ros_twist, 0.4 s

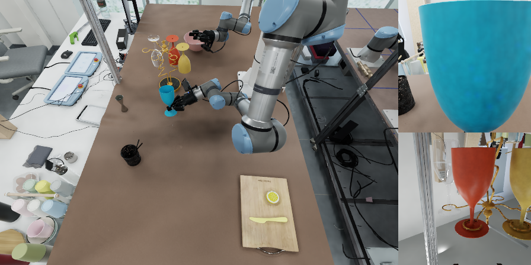R 450 -163 267, 74 59 33, -62 78 -1, 46. L 568 325 106, 89 31 -34, 26 -95 -19, 12. Camera 375 1109 1021, 1 -56 -83, -100 -3 1

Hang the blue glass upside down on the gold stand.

right_twist: {linear: {x: 0.000, y: 0.000, z: 0.000}, angular: {x: 0.00, y: 0.00, z: 0.00}}
right_gripper: {position: 0.046}
left_twist: {linear: {x: 0.000, y: -0.002, z: 0.049}, angular: {x: 0.16, y: 0.06, z: -0.06}}
left_gripper: {position: 0.000}
